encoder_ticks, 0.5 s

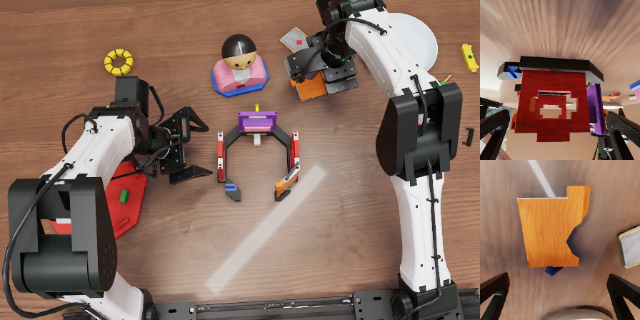R joints 11 143 129 -70 1 -93, 503 -157 46, 14 -2 -99, 96 24 13, 92. L joints -3 103 61 -41 43 -98, 322 120 79, 6 -71 -71, 100 6 2, 92. Camera 30 52 850, 33 0 -94, -6 -100 -2
2177,3678,3511,1249,2057,995,92,2016,3215,2739,1580,2539,930,92

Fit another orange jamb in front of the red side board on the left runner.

2178,3689,3471,1288,2056,984,93,2016,3215,2739,1580,2539,930,93
